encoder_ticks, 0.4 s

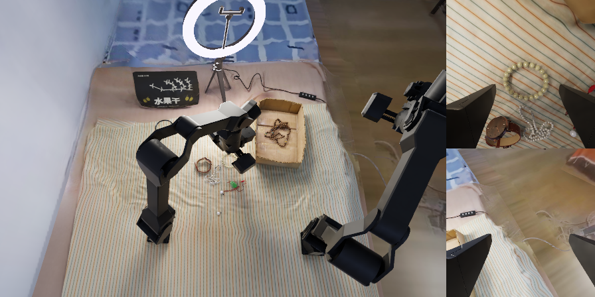R joints -31 66 77 -55 -1 -3, 271 -387 301, 63 -36 -69, -47 -88 3, 86. L joints -37 106 69 -53 0 13, 262 33 34, 0 -1 -100, -76 -65 1, 71. Camera -138 40 831, 47 2 -88, 7 -100 2
1701,2794,2925,1422,2042,2019,86,1628,3257,2838,1448,2052,2194,71

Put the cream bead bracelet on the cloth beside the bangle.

1701,2794,2925,1422,2042,2019,86,1627,3277,2821,1484,2052,2198,72
